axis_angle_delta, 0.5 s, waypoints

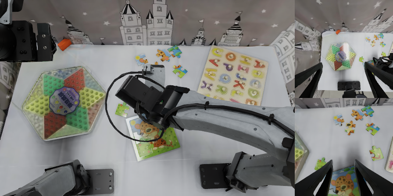R 245 12 78, 55 5 -84, -2 -100 -6, 52. L 271 271 314, 47 0 -88, 0 -100 0, 98. Camera 10 38 684, 35 -3 -94, -4 -100 1

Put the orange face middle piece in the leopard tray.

right position: 10.5 -1.8 -1.2; rotation: -0.11 0.14 -0.98 11.1; gripper: 5.2
left position: 0.0 0.0 0.0
